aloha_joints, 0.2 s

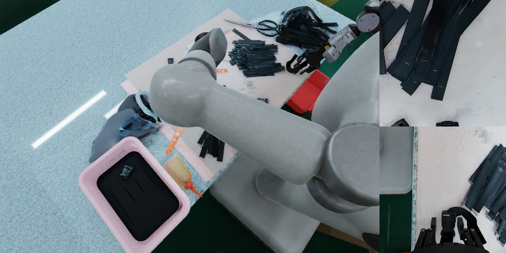R joints -58 45 30 -116 -15 -18 52, 216 -314 29, 30 49 -82, 93 2 36, 36. L joints -87 10 121 -69 44 -51 -33, 433 64 15, 0 0 -100, 55 84 0, 22. Camera 126 444 795, 28 -28 -92, -71 -70 0
[-1.520, 0.183, 2.117, -1.199, 0.763, -0.885, -0.571, 0.31, -1.014, 0.791, 0.529, -2.026, -0.258, -0.309, 0.910, 0.51]

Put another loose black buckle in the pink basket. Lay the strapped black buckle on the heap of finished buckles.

[-1.519, 0.183, 2.118, -1.202, 0.763, -0.883, -0.573, 0.13, -1.004, 0.795, 0.517, -2.016, -0.266, -0.318, 0.902, 0.13]
